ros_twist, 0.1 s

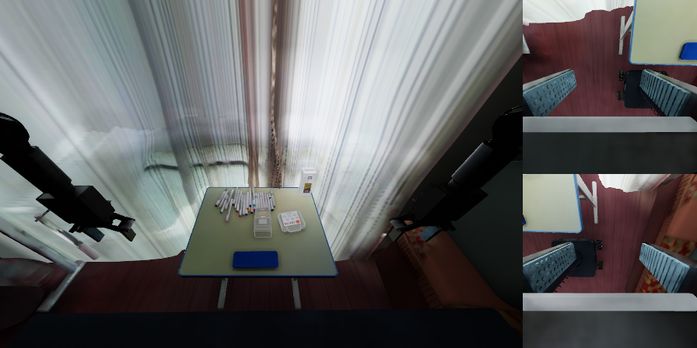R 371 -430 273, 0 1 -100, 1 -100 -1, 84. L 383 437 273, 4 0 -100, 1 -100 0, 84. Base. Camera 108 1 739, 78 0 -63, -1 -100 -1

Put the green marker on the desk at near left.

right_twist: {linear: {x: 0.000, y: 0.000, z: 0.000}, angular: {x: 0.00, y: 0.00, z: 0.00}}
right_gripper: {position: 0.084}
left_twist: {linear: {x: 0.000, y: 0.000, z: 0.000}, angular: {x: 0.00, y: 0.00, z: 0.00}}
left_gripper: {position: 0.084}
cmd_vel: {linear: {x: 0.050, y: -0.005}, angular: {z: 0.00}}
